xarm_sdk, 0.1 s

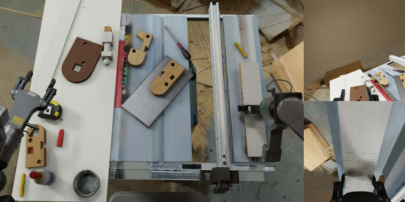R 456 -284 28, 34 -3 -94, -1 100 -4, 60. L 458 317 227, 95 -28 -16, -31 -93 -19, 53. Camera 172 32 909, 33 0 -95, 1 -100 0
right.set_servo_cartesian([455.9, -283.5, 27.9, -177.8, 19.5, -178.7])
right.set_gripper_position(729)
left.set_servo_cartesian([458.0, 316.8, 226.9, -130.8, -75.7, -66.7])
left.set_gripper_position(637)

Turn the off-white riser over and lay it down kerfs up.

right.set_servo_cartesian([455.1, -282.6, 40.6, -177.8, 19.4, -178.7])
right.set_gripper_position(241)
left.set_servo_cartesian([446.9, 305.2, 218.3, -110.6, -70.4, -90.1])
left.set_gripper_position(620)
